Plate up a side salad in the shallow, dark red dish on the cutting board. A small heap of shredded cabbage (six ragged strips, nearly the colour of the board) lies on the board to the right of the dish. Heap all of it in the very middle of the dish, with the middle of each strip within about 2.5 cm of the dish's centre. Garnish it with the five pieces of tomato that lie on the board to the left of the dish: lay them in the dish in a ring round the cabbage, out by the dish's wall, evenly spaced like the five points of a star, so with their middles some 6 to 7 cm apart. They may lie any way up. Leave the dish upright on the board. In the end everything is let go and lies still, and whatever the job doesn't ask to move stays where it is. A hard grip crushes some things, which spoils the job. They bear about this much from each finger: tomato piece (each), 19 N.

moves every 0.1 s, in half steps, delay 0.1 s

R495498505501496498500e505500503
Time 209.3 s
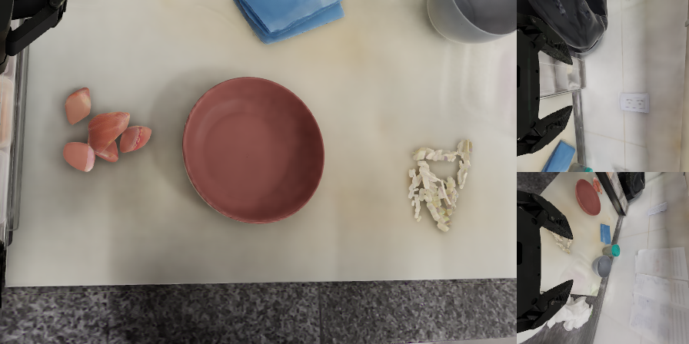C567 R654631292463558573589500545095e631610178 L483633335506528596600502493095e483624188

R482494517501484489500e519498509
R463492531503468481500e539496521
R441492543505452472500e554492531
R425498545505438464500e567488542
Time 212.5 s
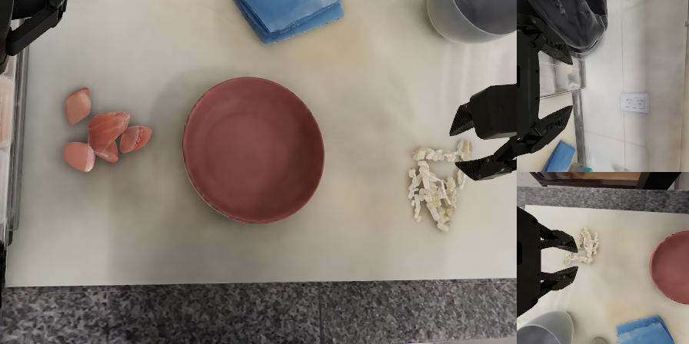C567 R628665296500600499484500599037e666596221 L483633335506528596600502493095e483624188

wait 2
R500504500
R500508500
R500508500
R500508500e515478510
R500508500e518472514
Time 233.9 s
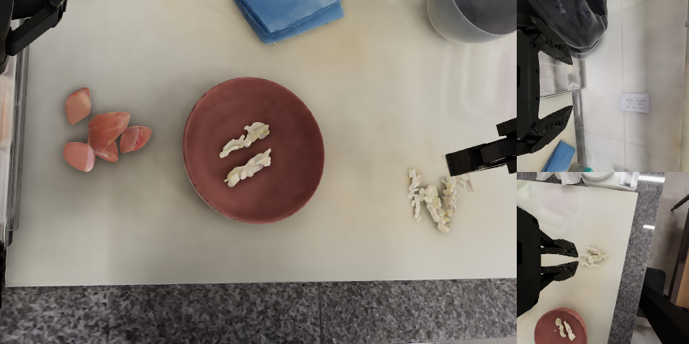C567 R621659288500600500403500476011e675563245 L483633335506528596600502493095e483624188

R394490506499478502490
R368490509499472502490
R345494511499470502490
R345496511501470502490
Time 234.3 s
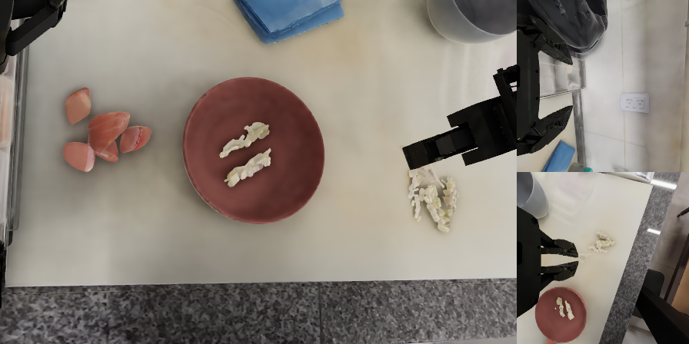C567 R602657290501600500407501462011e667571257 L483633335506528596600502493095e483624188

R342498508501468504490e391566588
R342498508499468502490e380556583
R348514504497470503490
R358526506501470502490
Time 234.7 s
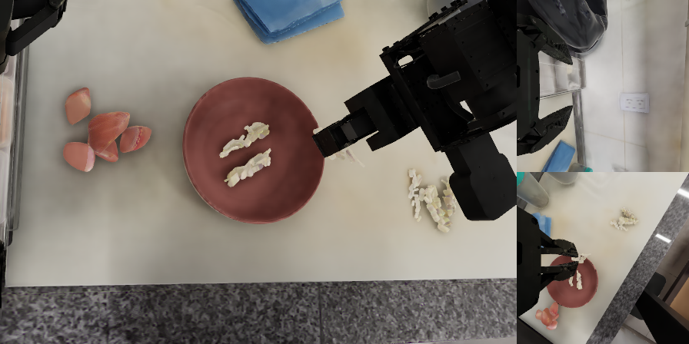C567 R573657292500600500417500444011e647582273 L483633335506528596600502493095e483624188

R414546503500482500490
R460560497498492501490
R493554496
R497540490
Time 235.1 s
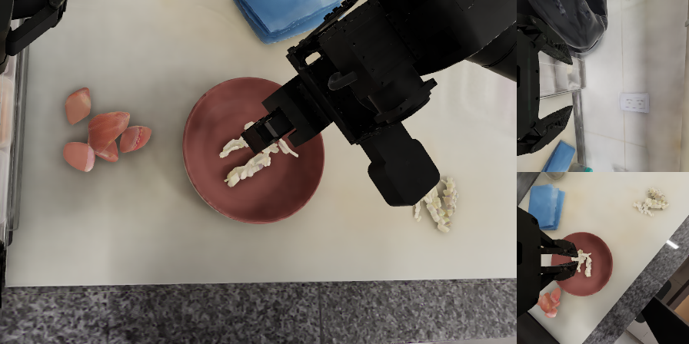C567 R558666294500600501424501435010e632587280 L483633335506528596600502493095e483624188

R498520492498500501514
R498508492498500501514
R498502494498500501512
R497502497500500500505
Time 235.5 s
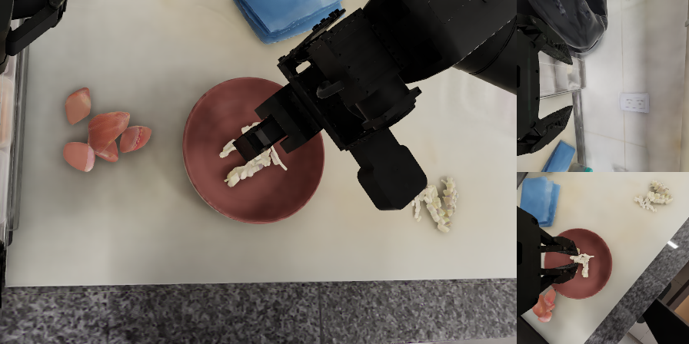C567 R558670293500600500424500435021e631589279 L483633335506528596600502493095e483624188

R497502497
hold
hold
hold
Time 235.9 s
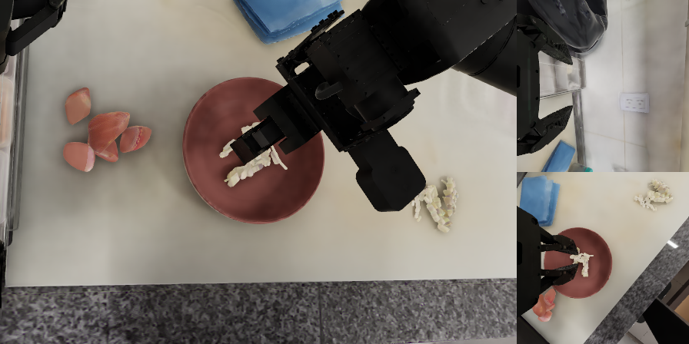C567 R557670293500600500424500435023e631589279 L483633335506528596600502493095e483624188

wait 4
R502472499
R504444499
R548432501501518502511
R591434500502536501511
R633464495501548498509
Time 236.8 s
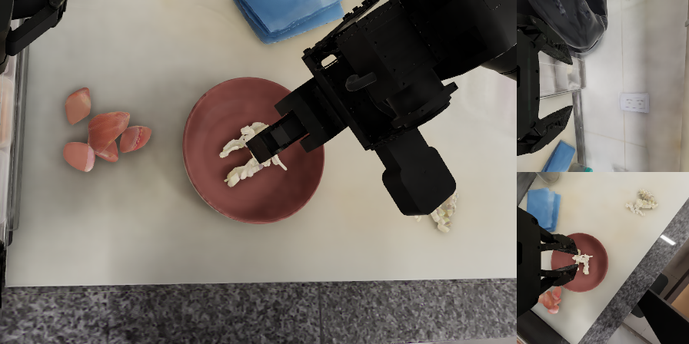C567 R562659292499600500419499442028e638585277 L483633335506528596600502493095e483624188

R647492485499552498500
R656506480498554499500
R657506482499554498500
R657506482499554498500
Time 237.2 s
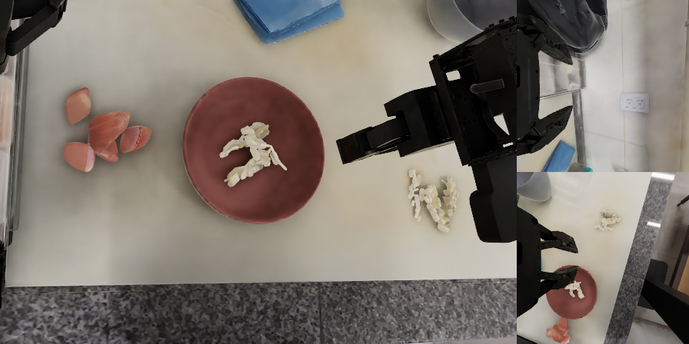C567 R590657289499600500403499474034e663576260 L483633335506528596600502493095e483624188

R658506480499554498500
R656518480499548496500
R650532480499540496500
R616540483499524496500
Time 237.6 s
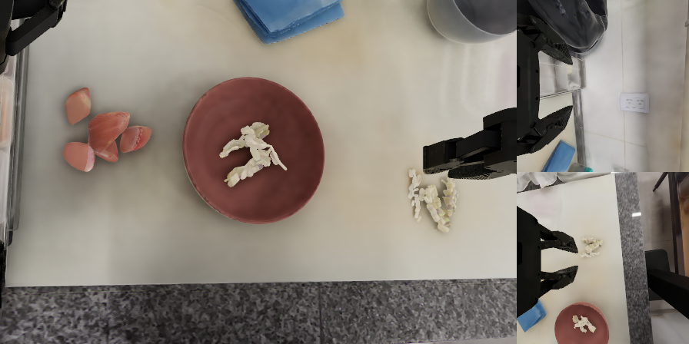C567 R618660286498600500400498509034e677562240 L483633335506528596600502493095e483624188

R588540486499512496500
R539524491
R517508495
hold
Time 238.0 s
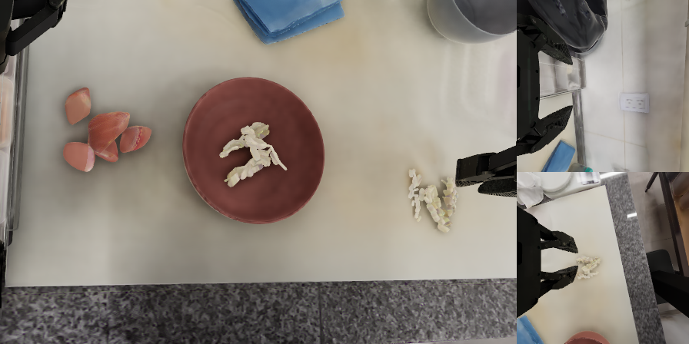C567 R632666284500600500401500517034e679556234 L483633335506528596600502493095e483624188

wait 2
R500516500
R502534499
R499540498
R497538497
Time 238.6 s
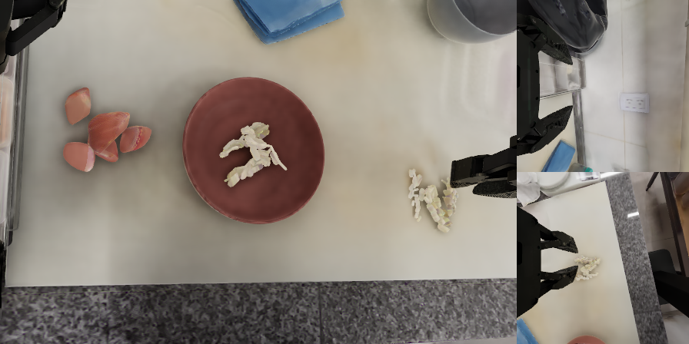C567 R632670284500600500401500517034e679558235 L483633335506528596600502493095e483624188

R498530499
R499522498
R500510500500500500466
R500504500500500500466
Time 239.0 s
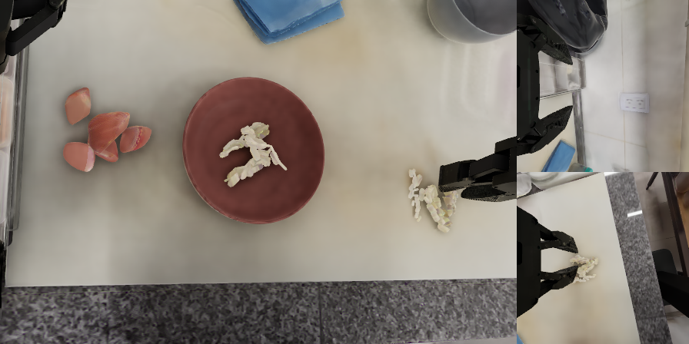C567 R632675284500600500401500517030e679560236 L483633335506528596600502493095e483624188

R501500502500500500475
R499500502500500500480
R499500502500500500480
R501500502500500500480
R501488502
R501476502
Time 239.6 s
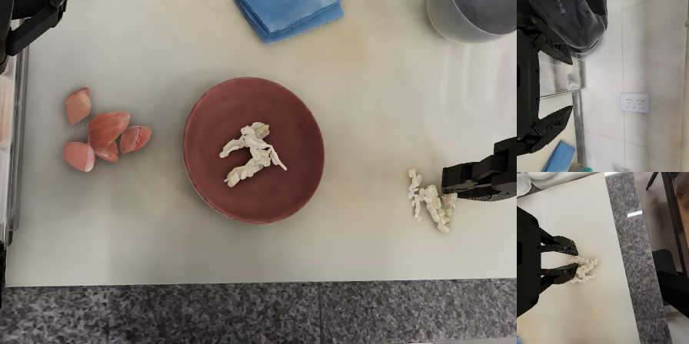C567 R632675284500600500401500517020e679560236 L483633335506528596600502493095e483624188

R501450504
R501430504
R502434508
R504446507
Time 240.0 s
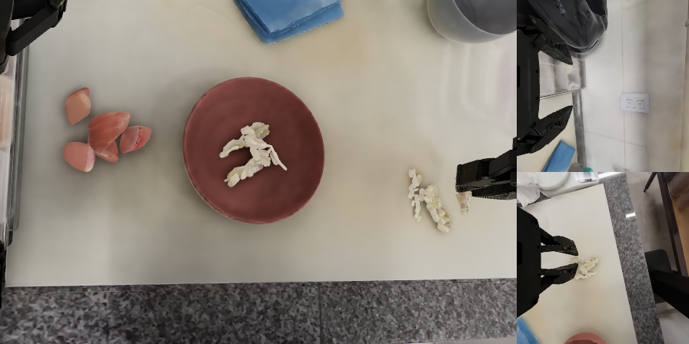C567 R632665283500600499401500517020e679556234 L483633335506528596600502493095e483624188

R504470505
R504486505
R501496502
hold
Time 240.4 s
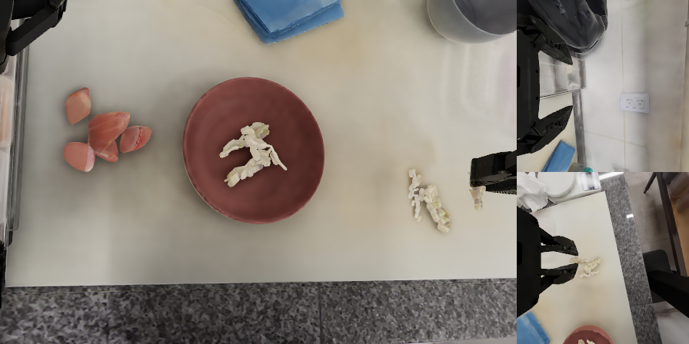C567 R632660284500600500401500517020e680554233 L483633335506528596600502493095e483624188

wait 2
R474494503500492500490
R447492504500484500490
R397488510501472502490
R369486513501462502490
R345488516501458504490
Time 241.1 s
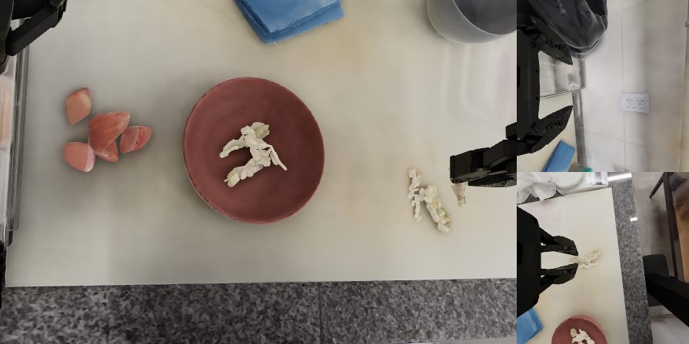C567 R620659285502600499400502503020e677561240 L483633335506528596600502493095e483624188

R343490518501458504490
R342494514499456504490
R345496516501456504490e397590594
R344498514501456504490e382576592
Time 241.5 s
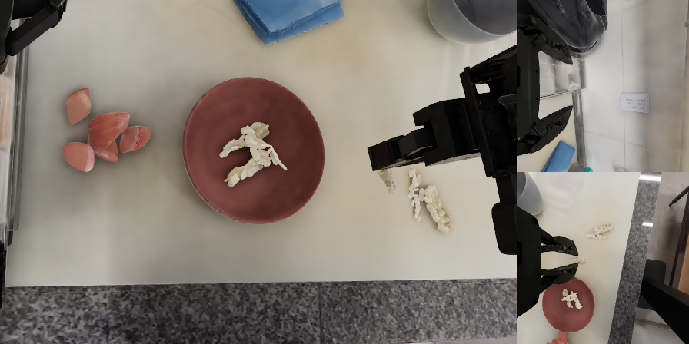C567 R591657288502600500404502474020e663577258 L483633335506528596600502493095e483624188

R341500510499458504490
R352510511499460502490
R359520514501462502490
R413542507500476500490
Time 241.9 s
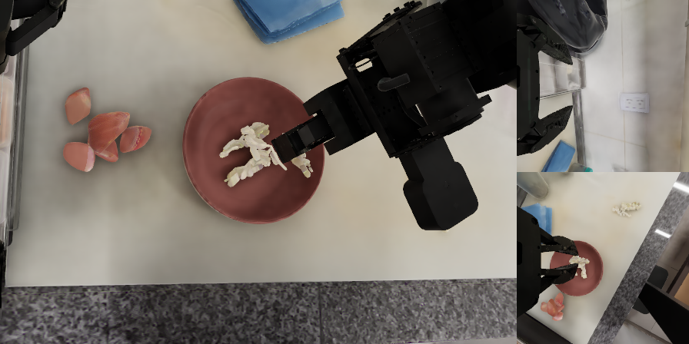C567 R562658290500600500415500447020e641588274 L483633335506528596600502493095e483624188

R459558501500490500490e455506517
R491554498e487502506
R500536500
R501516502500500500514
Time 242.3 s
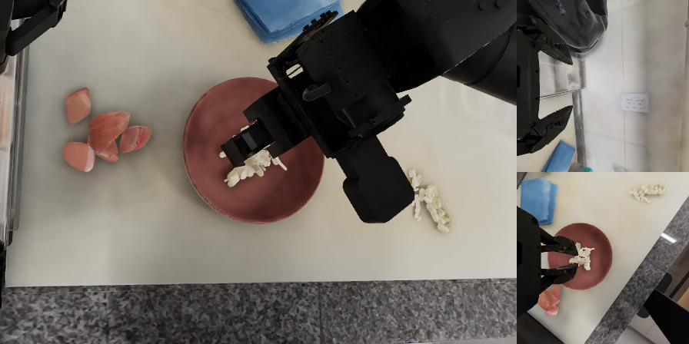C567 R554668291500600500419500441020e630590279 L483633335506528596600502493095e483624188

R501508498498500501512
R499504498498500501510
R499502498
hold
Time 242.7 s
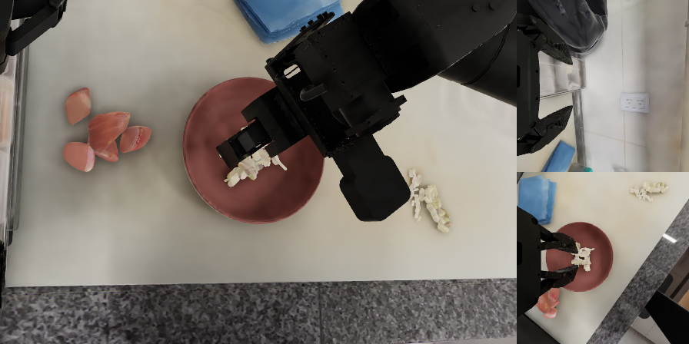C567 R554669292500600500419500441031e630590279 L483633335506528596600502493095e483624188

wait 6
R502474499
R504446499
R547434498504502501511
R591438490504504501511
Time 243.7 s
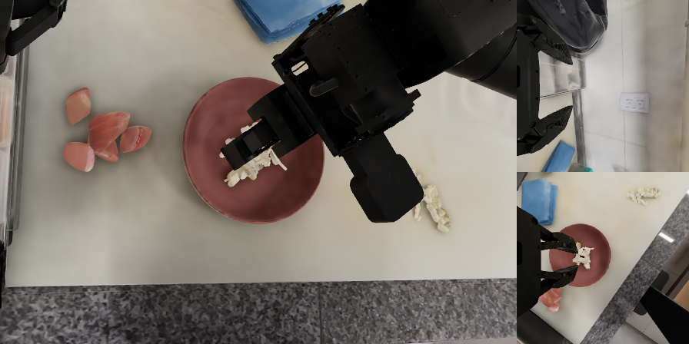C567 R555663290500600499419499441032e633588278 L483633335506528596600502493095e483624188

R630466481501506498508
R644490479501506498500e621454436
R650504472501506498500e619452418
R652504471501508498500
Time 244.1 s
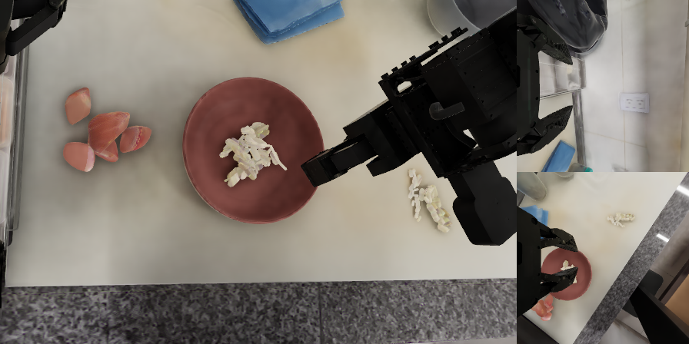C567 R579657285499600500418499443041e653580269 L483633335506528596600502493095e483624188

R651504469499508498500
R652504471501508498500
R647518470501508498500
R645532469499506496500
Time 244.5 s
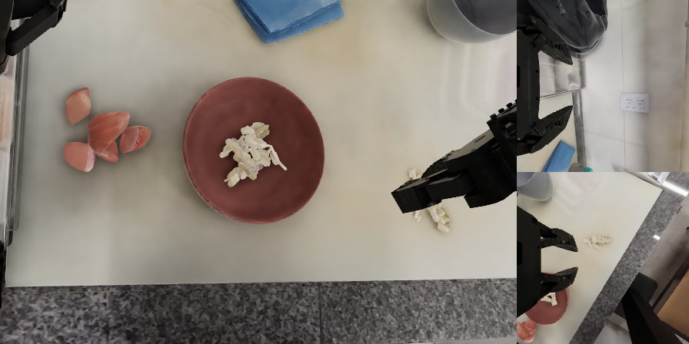C567 R607658280498600500416499446041e672569251 L483633335506528596600502493095e483624188

R613538473499504496500
R580536480
R536520486
R514506492
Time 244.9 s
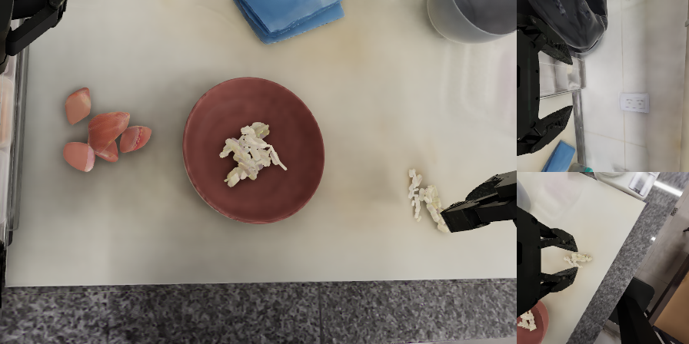C567 R626665276499600500415500448041e678560238 L483633335506528596600502493095e483624188

hold
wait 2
R502518499
R502534499
R499540496
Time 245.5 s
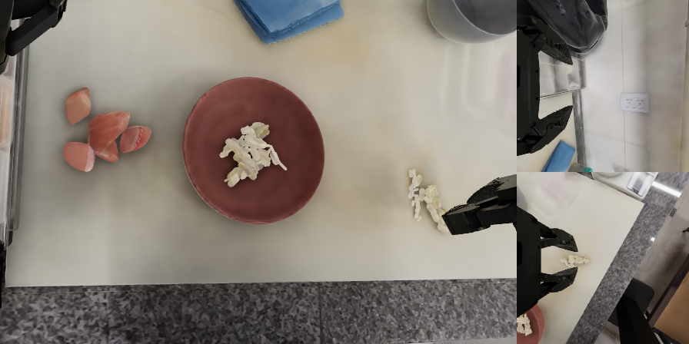C567 R627668275500600501415500448041e678560238 L483633335506528596600502493095e483624188

R499538496
R499530498
R499522498
R500510500500500500460
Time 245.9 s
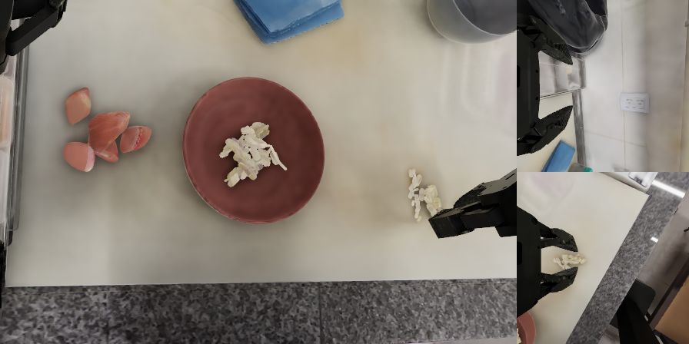C567 R627674275500600500415500448041e677563239 L483633335506528596600502493095e483624188

R499504498500500500460
R500502500500500500468
R500500500499500498488
R500500500499500498489
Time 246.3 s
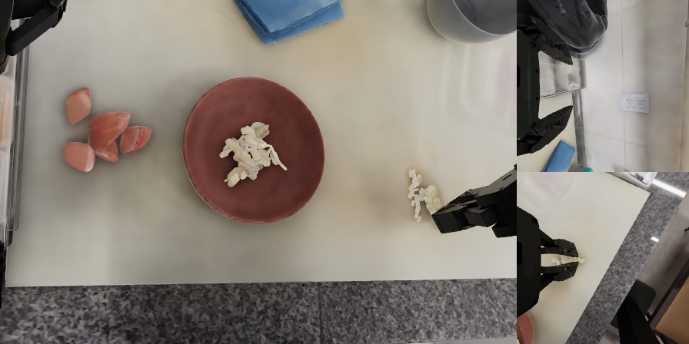C567 R627675275500600500415500448011e677563239 L483633335506528596600502493095e483624188

R501502502500500500489
R501500502500500500489
R501488502
R501476502
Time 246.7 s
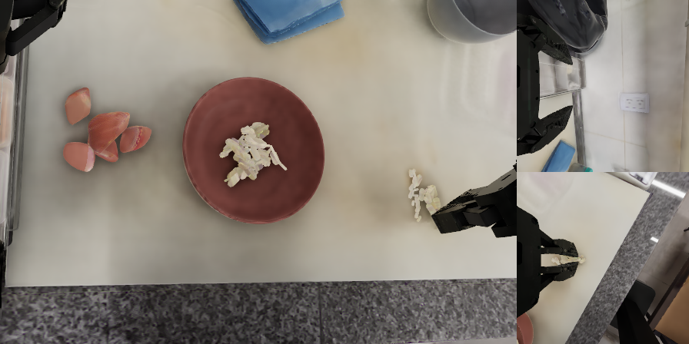C567 R627675275500600500415500448011e677563239 L483633335506528596600502493095e483624188

R501450504
R502430506
R503434510
R505446511
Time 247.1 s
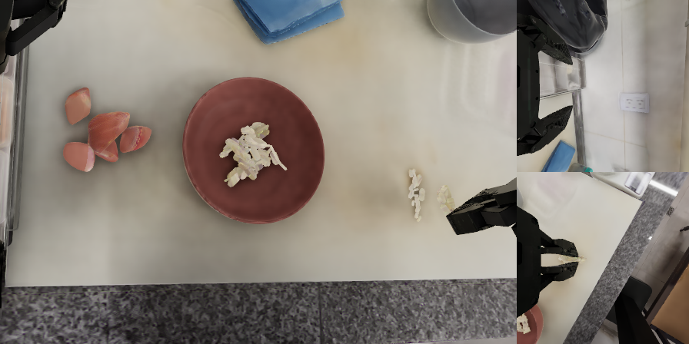C567 R626665274500600499415499448012e678559238 L483633335506528596600502493095e483624188

R504470507
R502488508
R501496504
R501496504
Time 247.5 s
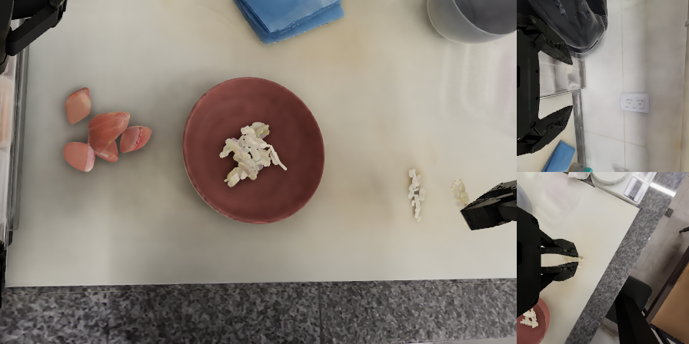C567 R627661275500600500415500448012e679557237 L483633335506528596600502493095e483624188

R501496504
R499498502
R501498502
hold
hold
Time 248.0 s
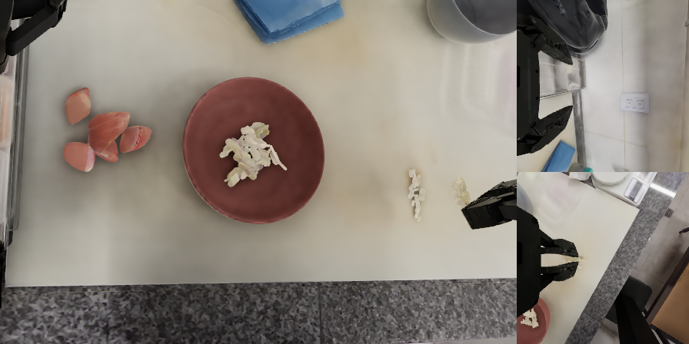C567 R627660275500600500415500448012e679557237 L483633335506528596600502493095e483624188

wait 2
R476496504500514500490
R453492509500526500490
R415494515498544501490
R391492517498560501490
R373494512499564502490
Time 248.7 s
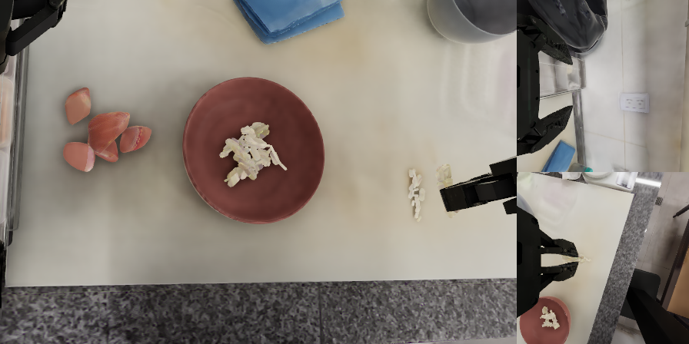C567 R615658279501600501404501473012e677562241 L483633335506528596600502493095e483624188

R370496511499564502490
R365500508497564503490
R361502509497562505490
R359502507499562504490e403624554
